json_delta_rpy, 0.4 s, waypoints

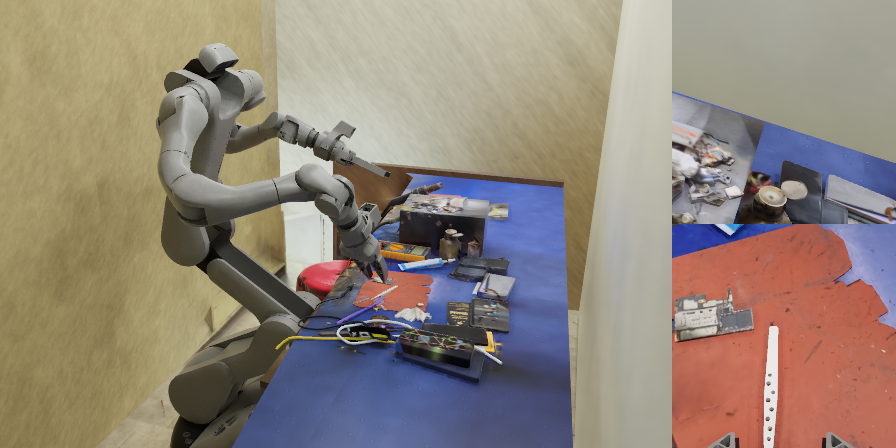R 516 -98 83, 16 54 -83, 96 -27 1, 38. L 427 265 265, 93 3 -37, 15 -94 30, 119. Camera 975 -1661 825, -33 88 -34, 94 35 0

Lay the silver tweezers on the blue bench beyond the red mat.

{"right": {"position": {"x": 6.1, "y": 48.2, "z": -44.4}, "rotation": {"roll": 0.2, "pitch": 0.3, "yaw": -1.3}, "grip": 0.22}}
